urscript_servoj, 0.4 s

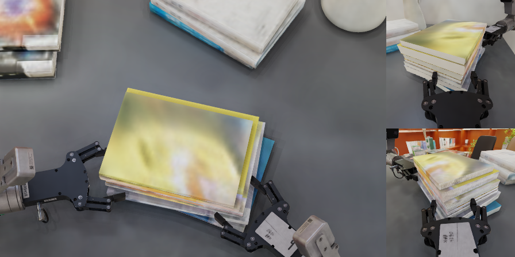R joints -17 27 -20 -106 13 -6 45, 303 7 59, 34 93 -11, 94 -34 1, 70. L joints 17 84 52 -106 -44 -51 -8, 264 207 55, 61 -78 -14, -79 -62 1, 70. Camera 120 3 801, 33 15 -93, 41 -91 0
servoj([-0.2956, 0.4703, -0.3450, -1.8445, 0.2344, -0.1089, 0.7847]) # right
rq_move(0) # right
servoj([0.2891, 1.4578, 0.9119, -1.8421, -0.7638, -0.8946, -0.1402]) # left
rq_move(1) # left

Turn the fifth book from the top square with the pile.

servoj([-0.3217, 0.4746, -0.3616, -1.8648, 0.2219, -0.1207, 0.7812]) # right
servoj([0.3168, 1.4584, 0.9215, -1.8856, -0.6779, -0.8972, -0.0483]) # left
rq_move(2) # left
